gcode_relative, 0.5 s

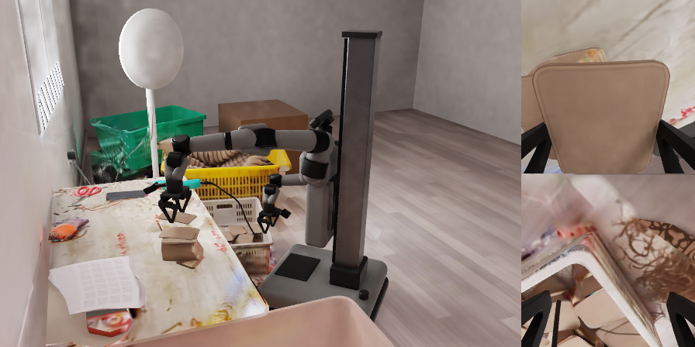R 343 -174 -240, -2 4 -100, 1 100 4, 89. L 374 558 132, -1 1 -100, 14 -99 -1, 81. Base. Camera -533 1878 859, 38 -86 -34, -91 -41 0

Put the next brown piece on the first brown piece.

T1 G91 G1 X0.0 Y0.0 Z0.0 A0.0 B0.0 C0.0 S89.2
T2 G91 G1 X28.7 Y-47.0 Z2.8 A-0.2 B-0.1 C-11.9 S75.9
